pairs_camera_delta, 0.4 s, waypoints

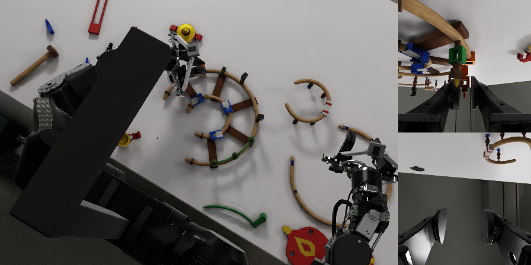R 357 14 1012, 25 -76 60, -96 -26 7, 51. L 5 -166 1196, 76 5 64, -12 -97 21, 16. Camera 1193, 0 -21 -98

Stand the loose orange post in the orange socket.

R: position x=+0 y=+1 z=+0 rotation rx=-0.6 ry=-0.3 rz=+0.7 grip=-1 | L: position x=-2 y=-3 z=+0 rotation rx=+0.1 ry=-0.1 rz=-0.8 grip=-16
